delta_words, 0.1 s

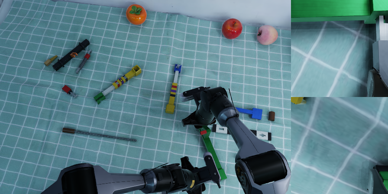R 187 998 355, 0 100 0, 95 0 30, 20. L 170 994 163, 46 88 13, 27 0 -96, 20. Camera 1022, 0 91 42, 100 0 0

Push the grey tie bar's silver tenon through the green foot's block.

R tipaway 0 close 20 L right 3 down 1 ccw 1 tipright 1 close 20
